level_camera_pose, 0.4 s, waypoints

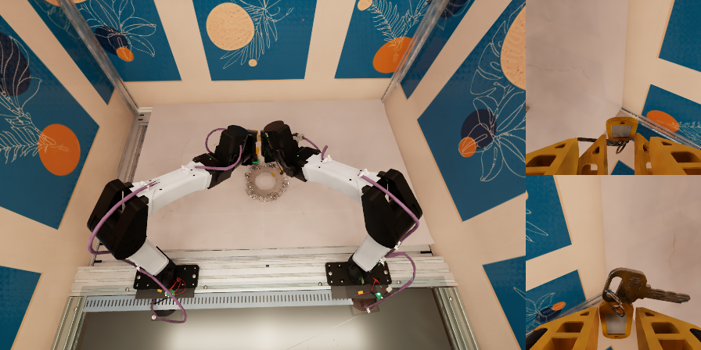R -3 663 527, -35 51 79, 3 84 -53, 21. L -34 660 510, 40 49 78, -1 -84 53, 42. Camera 849, -1 87 50, 100 1 0
R499666382465551579503584447021 L491665378540549578499416553042

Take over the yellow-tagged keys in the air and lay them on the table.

R499666382464550579502585447007 L491665380539548579498415553041
